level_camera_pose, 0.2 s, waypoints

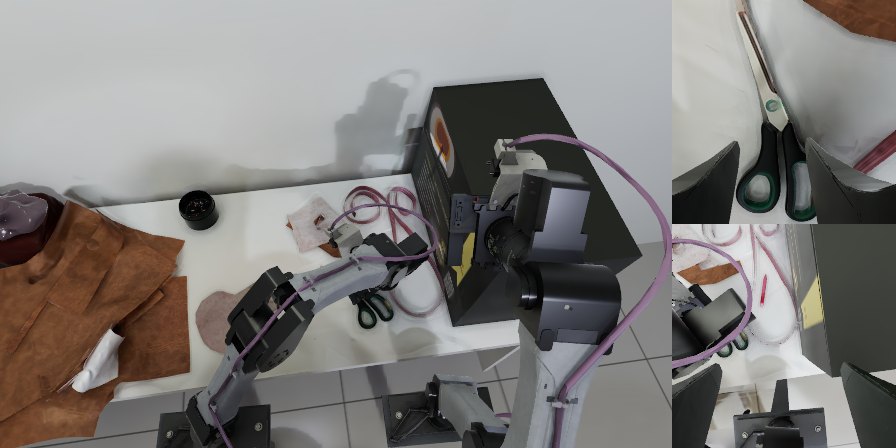R 216 553 304, 0 66 76, 100 0 0, 87. L 41 892 370, -35 84 42, 79 2 61, 48. Camera 948, -1 86 51, 100 1 0
R554638326500566576600500500087 L510723343465584542579502561048

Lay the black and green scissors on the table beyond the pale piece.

R554638326500566575600500500087
